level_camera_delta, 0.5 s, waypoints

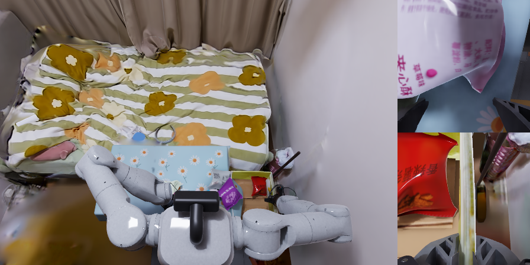R 431 1370 357, 1 90 43, 100 1 -4, 8. L -155 1290 299, 8 100 1, 13 0 -99, 61. Camera 1311, 0 86 50, 100 0 0

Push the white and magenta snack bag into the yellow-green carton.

R500500500500500500492 L531501509500500500501
